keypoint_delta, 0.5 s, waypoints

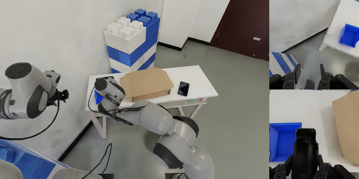R -208 815 619, -7 87 48, 99 -2 17, 54. L -419 598 401, -17 94 29, 86 0 50, 43. Camera 1706, -1 78 63, 100 1 0

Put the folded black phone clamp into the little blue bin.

R486500515533502499454504488 L500500500504500502496500497
